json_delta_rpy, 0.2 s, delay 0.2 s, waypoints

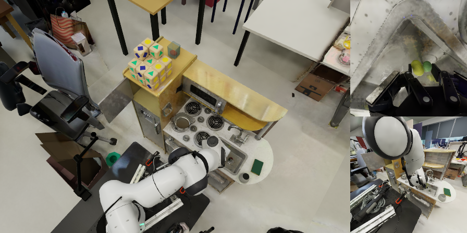R 697 -136 -24, 32 -14 -94, 70 70 14, 44. Camera 90 -229 1515, 35 30 -89, 65 -76 0

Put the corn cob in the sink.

{"arm": {"position": {"x": 3.7, "y": -0.1, "z": 1.0}, "rotation": {"roll": 0.1, "pitch": 0.2, "yaw": 0.0}, "grip": 0.05}}
